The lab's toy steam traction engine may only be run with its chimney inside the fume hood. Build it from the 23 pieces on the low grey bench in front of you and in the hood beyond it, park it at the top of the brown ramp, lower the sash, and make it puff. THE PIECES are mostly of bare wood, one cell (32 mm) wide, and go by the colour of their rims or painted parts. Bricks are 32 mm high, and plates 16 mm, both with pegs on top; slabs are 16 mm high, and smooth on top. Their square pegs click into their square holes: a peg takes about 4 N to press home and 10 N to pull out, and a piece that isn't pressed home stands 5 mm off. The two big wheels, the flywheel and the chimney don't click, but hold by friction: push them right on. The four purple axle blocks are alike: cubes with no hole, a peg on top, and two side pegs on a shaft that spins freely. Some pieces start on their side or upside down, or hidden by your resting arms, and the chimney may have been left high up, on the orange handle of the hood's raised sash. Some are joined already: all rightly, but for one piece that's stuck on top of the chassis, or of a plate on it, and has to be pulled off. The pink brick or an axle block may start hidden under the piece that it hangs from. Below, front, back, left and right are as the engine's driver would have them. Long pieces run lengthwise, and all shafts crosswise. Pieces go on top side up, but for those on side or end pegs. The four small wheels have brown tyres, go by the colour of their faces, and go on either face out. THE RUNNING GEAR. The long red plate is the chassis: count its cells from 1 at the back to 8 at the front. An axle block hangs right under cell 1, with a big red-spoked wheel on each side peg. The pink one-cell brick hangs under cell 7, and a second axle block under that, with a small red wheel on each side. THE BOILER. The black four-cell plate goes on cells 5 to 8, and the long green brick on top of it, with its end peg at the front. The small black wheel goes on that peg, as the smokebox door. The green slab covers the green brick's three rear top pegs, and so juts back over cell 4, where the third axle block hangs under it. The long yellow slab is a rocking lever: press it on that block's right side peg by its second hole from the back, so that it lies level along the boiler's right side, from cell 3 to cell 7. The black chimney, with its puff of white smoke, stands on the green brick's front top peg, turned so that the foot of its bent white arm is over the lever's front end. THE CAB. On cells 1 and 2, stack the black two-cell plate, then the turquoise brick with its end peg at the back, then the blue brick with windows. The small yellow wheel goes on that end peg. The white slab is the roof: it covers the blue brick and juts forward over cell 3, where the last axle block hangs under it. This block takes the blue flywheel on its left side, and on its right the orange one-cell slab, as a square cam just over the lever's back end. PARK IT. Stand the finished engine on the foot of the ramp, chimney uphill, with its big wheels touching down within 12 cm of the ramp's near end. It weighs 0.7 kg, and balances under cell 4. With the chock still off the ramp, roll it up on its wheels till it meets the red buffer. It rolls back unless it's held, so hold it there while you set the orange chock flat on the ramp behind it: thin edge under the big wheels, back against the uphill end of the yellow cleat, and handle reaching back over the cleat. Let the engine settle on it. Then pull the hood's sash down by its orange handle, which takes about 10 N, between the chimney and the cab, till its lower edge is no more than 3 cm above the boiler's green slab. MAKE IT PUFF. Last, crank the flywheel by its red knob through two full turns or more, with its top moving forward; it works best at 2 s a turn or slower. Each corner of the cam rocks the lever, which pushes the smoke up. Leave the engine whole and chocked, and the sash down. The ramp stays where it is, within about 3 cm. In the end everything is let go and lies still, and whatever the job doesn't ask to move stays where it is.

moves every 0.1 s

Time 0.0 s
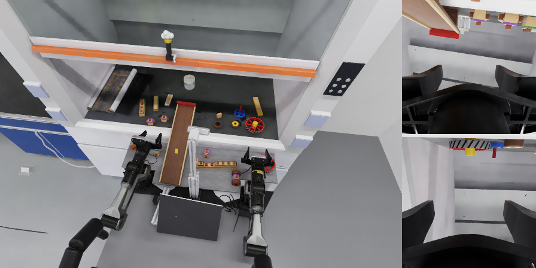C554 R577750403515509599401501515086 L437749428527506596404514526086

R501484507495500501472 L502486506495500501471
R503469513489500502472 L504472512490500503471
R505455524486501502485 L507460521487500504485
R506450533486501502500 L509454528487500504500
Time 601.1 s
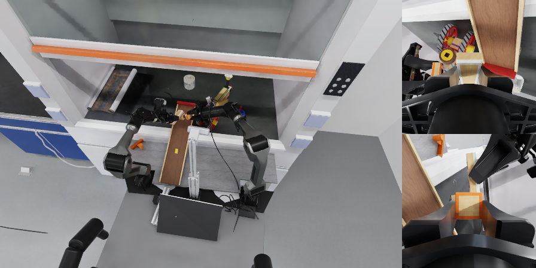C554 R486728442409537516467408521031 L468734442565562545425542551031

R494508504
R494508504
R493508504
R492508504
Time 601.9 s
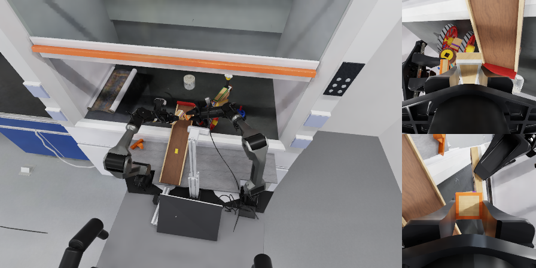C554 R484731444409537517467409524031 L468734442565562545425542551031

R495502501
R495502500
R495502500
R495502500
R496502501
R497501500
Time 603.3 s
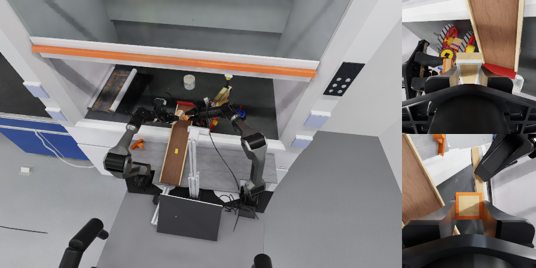C554 R483732444409537516467409523031 L468734442565562545425542551031

R500502501
R499502501
R499502501
hold
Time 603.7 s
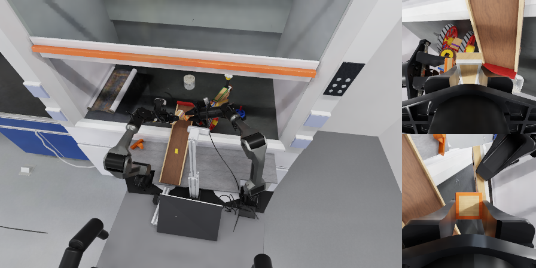C554 R483733445409537516467409523031 L468734442565562545425542551031

R499501501
hold
R499501501
R499501501
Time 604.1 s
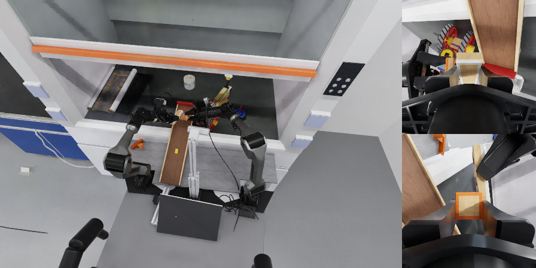C554 R482733445409537516467409523031 L468734442565562545425542551031

R498501501
R498502501
R496503502
R495503504
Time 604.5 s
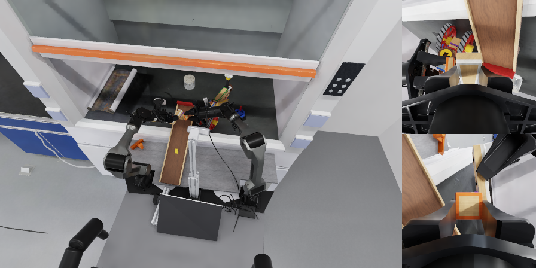C554 R482733446409537516467409523031 L468734443564562546424542550031

R496503503
R498502502 L502499498
R499502501 L502499497
R499502501 L502499497
R499502501 L502499498
R499502501 L502499498
R499502501 L502499498
R499502501 L502499498
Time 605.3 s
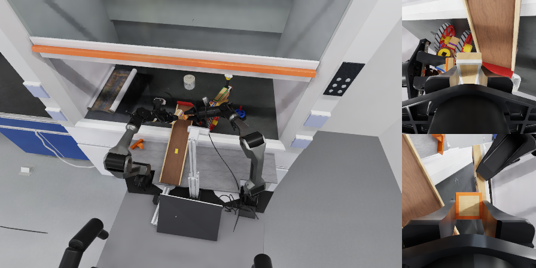C554 R481733446409537516467408523031 L467734443564562546424542550031

R499502500 L502499498
L502499498
L502499498
L502499498
L501499498
L501499499
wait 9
R499504502499501500490 L505497495499502498490
R499507504499502499490 L510494491499504496490
R498511506499502499490 L514491486498506495490
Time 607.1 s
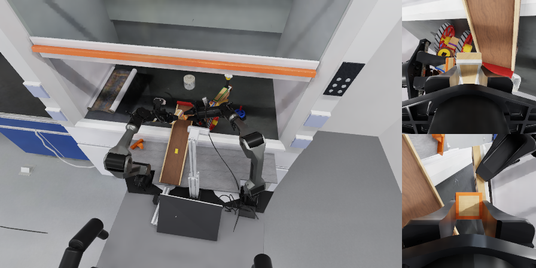C554 R481733446408537516467409523031 L467734443564562546424541550031

R498515508498503498490 L519488481497508493490
R497517509498503498490 L522486478497509492490
R496520510498504497490 L524484474497511491490
R496519510498504497490 L524484474497511491490
R496519510498504497490 L523485475497511492490
R497519510498504497490 L524485475497511492490
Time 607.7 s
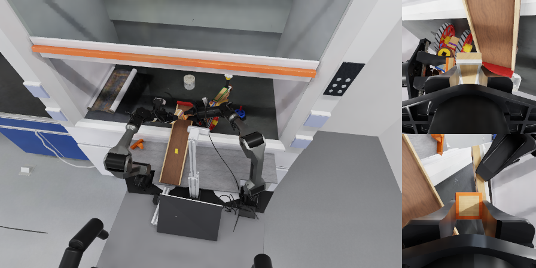C554 R481733446408537516467408524031 L467734443564562546424541550031

R497519510498504497490 L524485474496511492490
R497515508499503498490 L519489480497508494490
R498512506499502498490 L515491484498506495490
R498510505 L512493487498505496490
R498509505500502499490 L511494489498505497490
R499507504 L509495491498504497490
R499506503 L507496493499503498490
R499505503500501499490 L505497494
R500504502 L504498496499502499490
R500504502 L504498496
R500502502 L503499498500501499490
R501501501500500500490 L502500499500500500490
L502500499
R501502501 L502500499
R501502501 L502500499
L502499499
L502499499
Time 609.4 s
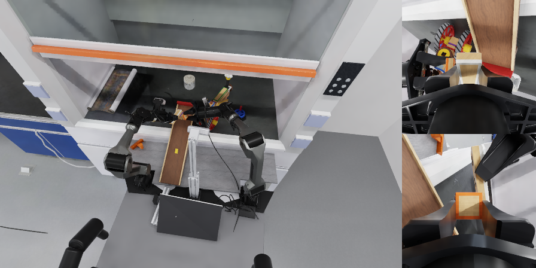C554 R480733446408537516467408524031 L467734443564562546424541550031

L502499499
L502499499
hold
hold
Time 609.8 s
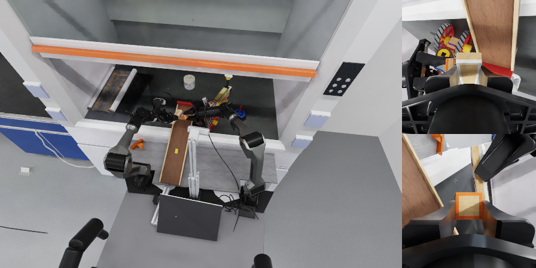C554 R480733446408537516467408524031 L467734443563562546424541550031

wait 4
R501501501 L500500500
R501500500 L499500501
L498501501500499500490
R501499500 L498501502
L497501503
R501498499 L497502503500498501490
R501498499 L497502503
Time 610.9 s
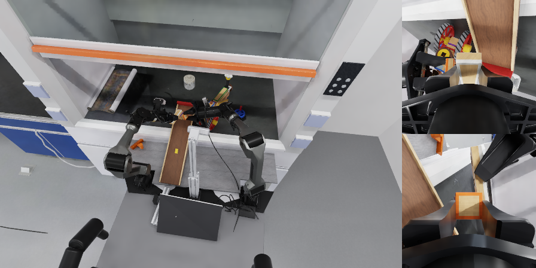C554 R480733446408537516467408524031 L467734443563562546424541549031

L497501503
L497501502
R501498500 L497501502
L497501502
L497501502
L498501502
L498501502
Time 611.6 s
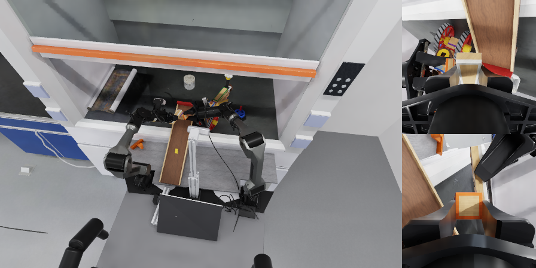C554 R480733446408537516467409524031 L467734443563562546423542549031

L498501502
L498501502
L498501502
L498501502
L498501502
L498501501
L498501501
L498500501
L499500501
L499500501
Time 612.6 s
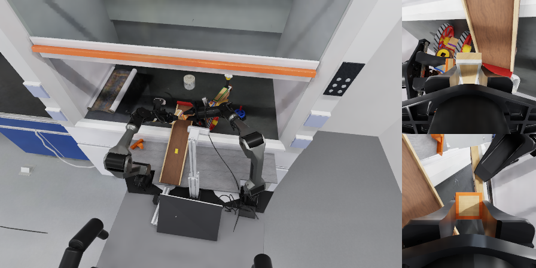C554 R480733446409537516467409524031 L467735443563562546423541549031

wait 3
R501499499501499500490 L499500502
R502498498 L498501502
R503497498 L498501502
R503497497 L497501502
R504496497 L498501502
R504496497 L498501502
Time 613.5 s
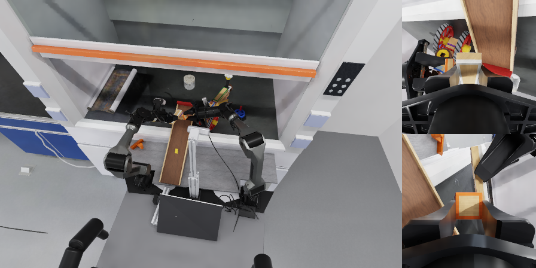C554 R480733446409537516467409524031 L467735443563563546423541550031

R504496497 L499501502
R504496497 L499501502
R504496497
R503497496
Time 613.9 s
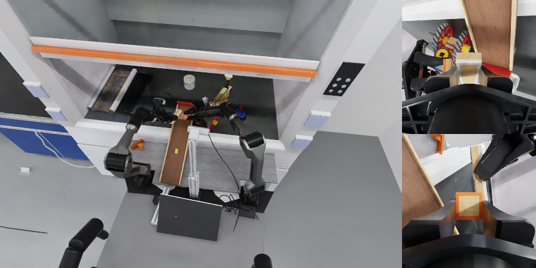C554 R481732446409537516467409524031 L466735444563562546423541549031

R502498496
R501500497
hold
hold
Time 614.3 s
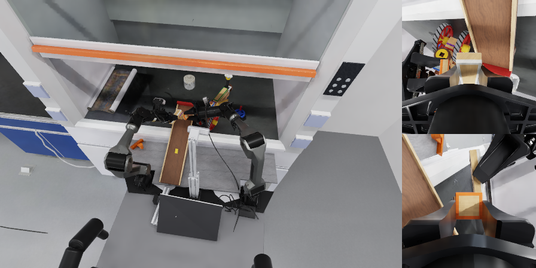C554 R481732445408537516467409523031 L466735444563562546423541549031

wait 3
R500501502
R500503503
R499504504
R498504504
R497505504
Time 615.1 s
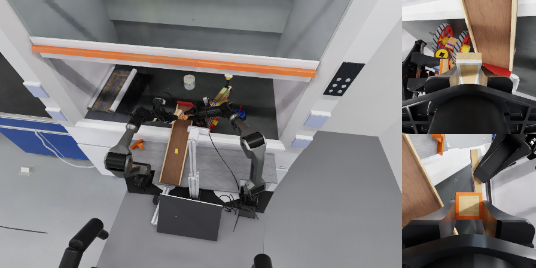C554 R481732445408537516467408522031 L466735444563562546423541549031

R496505505
R496505505
R496505505
R495504505
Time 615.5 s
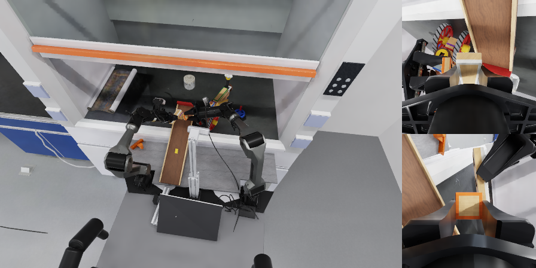C554 R481733446409538515466409523031 L466735444563562546423541549031

R495504505
R494504506
R493504506
R493505506
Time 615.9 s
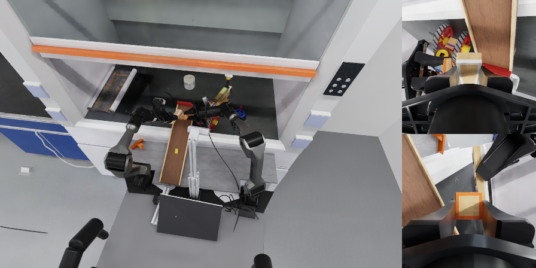C554 R481733447409537515466408522031 L466735444563562546423541549031

R492505505
R492505505
R491505505
R492505505
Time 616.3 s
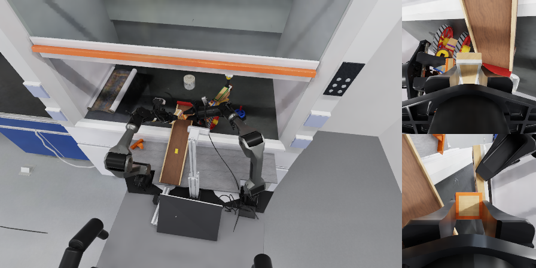C554 R480734447408537515466408521031 L466735444563562546423541549031

R494505505
R494505505
R495505505
R495505504
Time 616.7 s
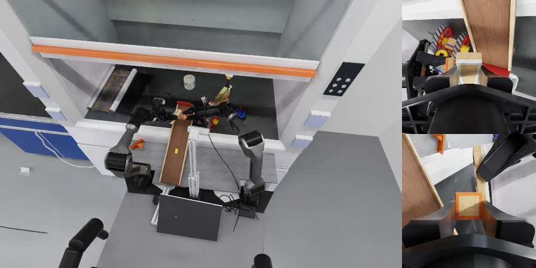C554 R480734447408537515466408522031 L466735444563563547423541548031

R496504504
R498503503
R498502502 L501499498
R499502501 L502499498
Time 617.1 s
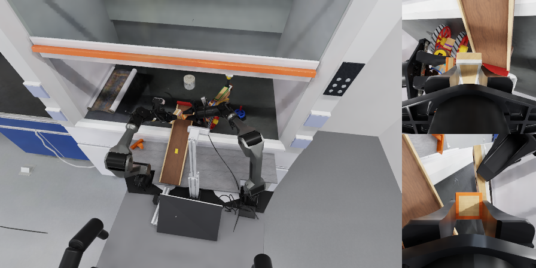C554 R479734448408537515467408523031 L465735445562563547422541548031

L502500497
L502499497
L502500497
L502500497
R500501501 L502500497
L502500498
R501502501 L502500498
R501502502 L502500498
R502502502 L502500498
R502502503 L502500498
R503502503 L501500498
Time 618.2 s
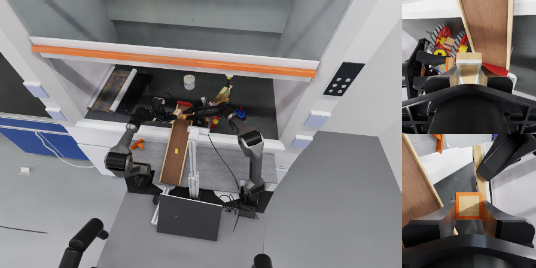C554 R479734448408537515467408523031 L465735445562563548422540548031

R502503503 L501500498
R502503502 L501499498
R503503502 L501499498
R503503502 L501499498
R502503502 L501499498
R502503502 L501500498
R503503502
R503503502
R503503502
R502503502
R502503503
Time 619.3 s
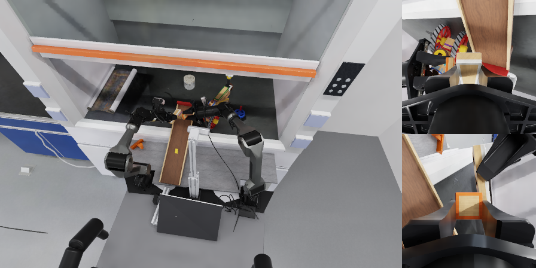C554 R479734448408537515467408522031 L465735445562563548422540548031

R502502503
R502502503
R502502503
R502503503
R502503503
R499506504 L504498497500501499490
R496509505 L507495494500503498490
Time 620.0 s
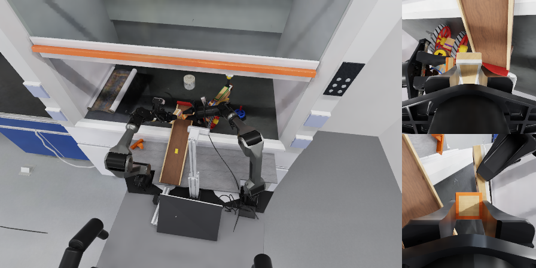C554 R479734448408537514467408522031 L465735445562562548422540548031

R495512507499502499490 L511493490499504496490
R495515508498503499490 L516491485498506495490
R496516509498504499490 L517490484498507495490
R496517509498504498490 L518490482498508495490
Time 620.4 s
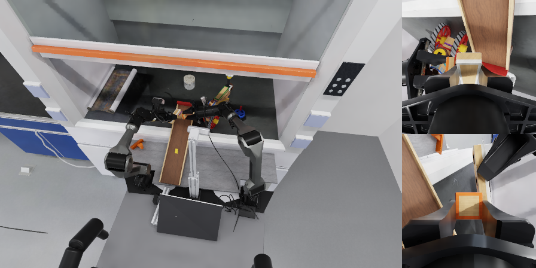C554 R479734448408536514467408521031 L465735445562562548422541547031

R496517508499504500490 L518490482499509495490
R496517508500504502490 L518490483499509495490
R496518509499501501490 L518490482499509495490
R496518509496498500490 L518491482498509495490
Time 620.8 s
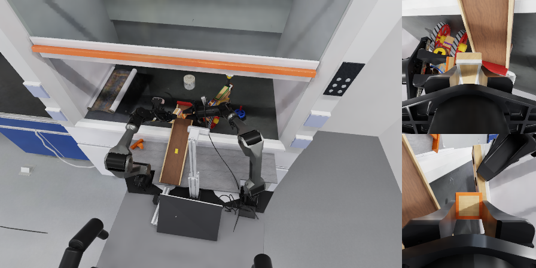C554 R479734449407533514470406518031 L465734446562561549422541547031

R495518508491498495490 L518492481498509496490
R495517507489500491490 L518492480497509496490
R495518505492507489490 L519492480497510496490
R496518504497512489490 L519492480497510495490
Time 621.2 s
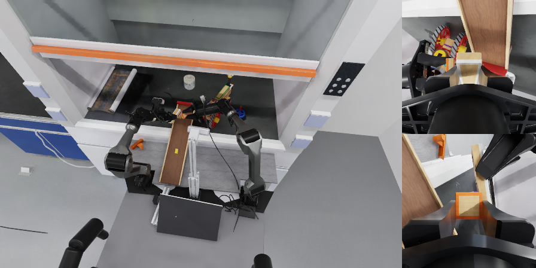C554 R479735449408539509464410527031 L465735445561562548422541547031

R496517504503514494490 L519490481498509495490
R497514505508514499490 L519488483498508494490
R499512507509508504490 L517487486500508495490
R499512508508502507490 L516487486500507495490
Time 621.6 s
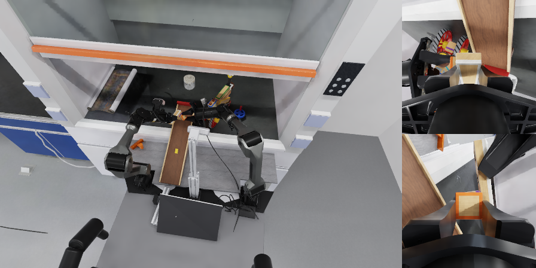C554 R478737448409536519468408525030 L465736444562563547422541548031

R499510509504497505490 L516487486499507495490
R499509510501494502490 L517487486499506494490
R498509509497496497490 L517487485499507494490
R499507508496498493490 L515487487499506495490
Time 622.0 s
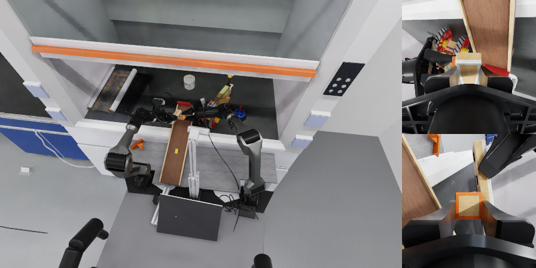C554 R478737449406532512471407523031 L466735444562562547423541548031

R500507507496503491490 L516488486499507495490
R500508506497506491490 L516488485499508496490
R500509505500508494490 L515488486500508496490
R500510505503509495490 L515488486500508496490
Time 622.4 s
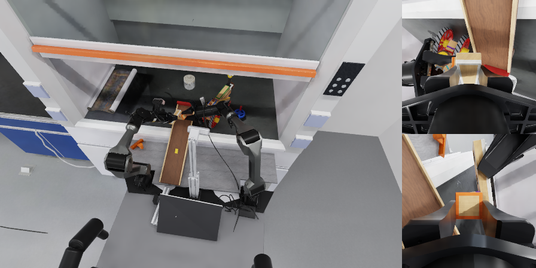C554 R478736449408538512466410526031 L466735444563562547423543547031

R500510506504508498490 L515488487501508497490
R500511507505506501490 L515488487501508497490
R499510508503503500490 L515488488501507496490
R499509508501502498490 L515487488501507496490
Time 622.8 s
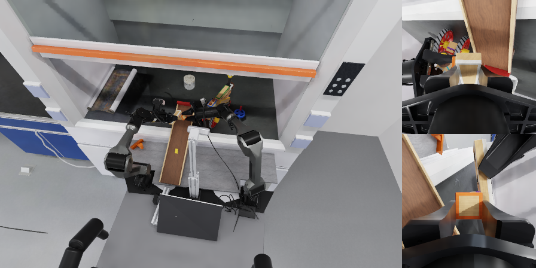C554 R478737448408536515468408524031 L466736444563563546423542548031

R500504507501501498490 L509491494501504498490
R501500505 L504494498501502499490
R502499504502501499490 L503495500502501500490
R502497503 L500497503502500501490
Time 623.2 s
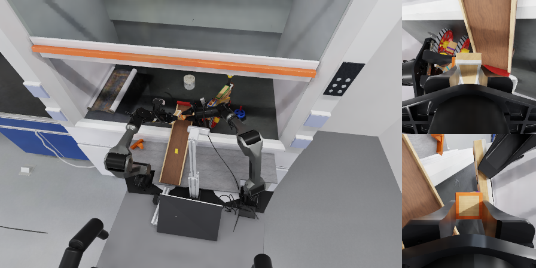C554 R478737449408536514468408525031 L466736444563563546423542548031

R502496502 L497498505502499502490
R502494501502500500490 L495499506502498502490
R502493500 L493500508503498503490
R502492499 L492501510503497503490
R502490499503499500490 L490501511503496504490
R502489498503499500490 L488503513503496505490
R502489498503499500490 L487503513503495504490
R502490499503500500490 L488503513503496504490
R502490499503500500490 L488503513503496504490
R502490499503500500490 L488503512503496504490
R502490499 L488503512503495504490
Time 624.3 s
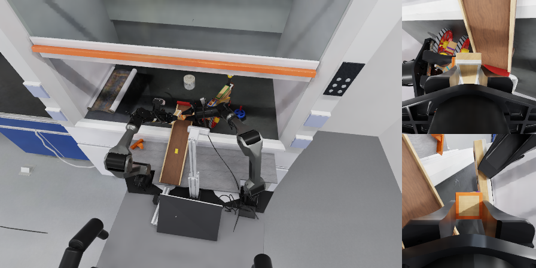C554 R478736449408536514468408524031 L466736444562563547423541548031

R502490499 L488503512503495504490
R502491499 L489503512503496504490
R503491500 L490502511502496503490
R503492499 L491502510502496503490
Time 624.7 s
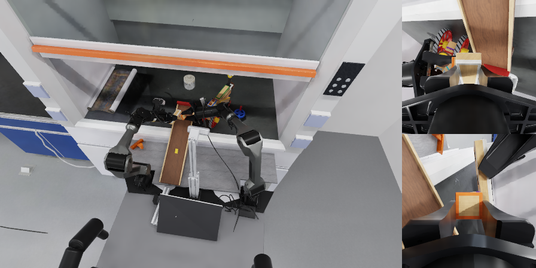C554 R478736449408537515467408523031 L466735444562563547422540549031

R503493499 L492503509501496502490
R502494499 L492504508501496502490
R502495499 L493504508501496502490
R502495499 L493504507501497502490
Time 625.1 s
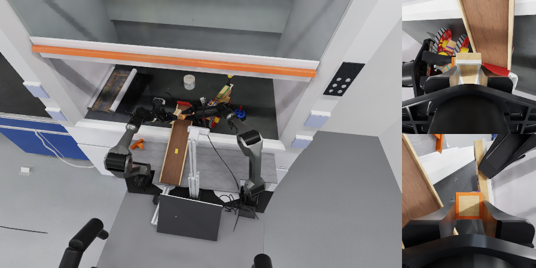C554 R478736449408536515467408523031 L466735444562563547422539549031

R502496498 L493503507500497501490
R502496498 L493503506500497501490
R502496499 L493503506500496501490
R502497498 L493504506500496501490
R502497498 L493504506500496501490
R502497498 L493504506500496501490
R501497499 L493504506500496501490
R501497499 L493504506500496501490
R501497498 L493504506500496501490
R501497499 L493504506500496501490
R501497499 L493504506500496501490
R501497498 L493504506500496501490
R501499499 L496502505500497500490
R501500500 L498501503499498499490
R500501500 L498501502
R500501500 L499501501499499499490
R501502501499500500490 L501500500
R501502501
R500502501
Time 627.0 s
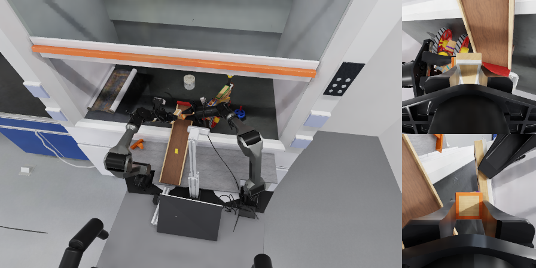C554 R478736449408537516467408523031 L466735444562563548422539550031

R500502501
R500502500
R500502501
R500502501
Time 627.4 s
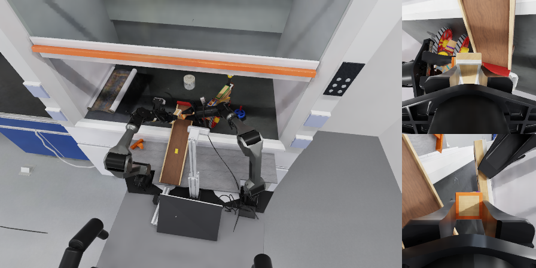C554 R478736449408537515467408523031 L466735444562563547422540549031

hold
hold
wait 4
R500501500500500500514
R500501500500500500507
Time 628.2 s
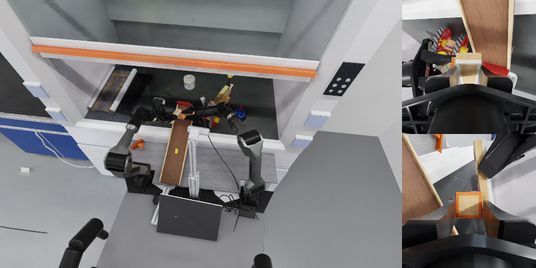C554 R479735450408536516468408523037 L465735445560563549421539548031

hold
R496502497 L506497495499503498490
R495503496 L507496494499503497490
R495502496 L507496494499503498490
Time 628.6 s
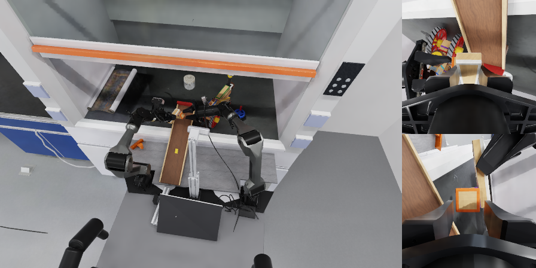C554 R479735450408536516468408523037 L464736446559564549420538547031

R496502496 L506497495499503498490
R504494493502498498500 L504497496
R512486490505498496500 L503497498
R526475494508500494500 L502498499
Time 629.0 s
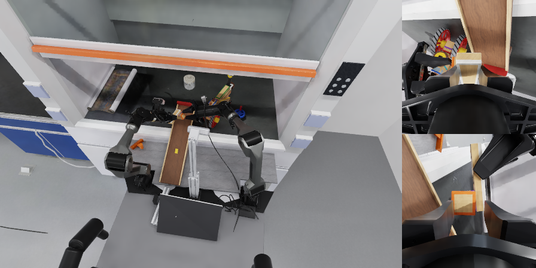C554 R480732448408537516466408519037 L465736445561563547422540548031

R537468501511503494500
R543472510511507494500
R543476515510509494500
R542480517509510495500
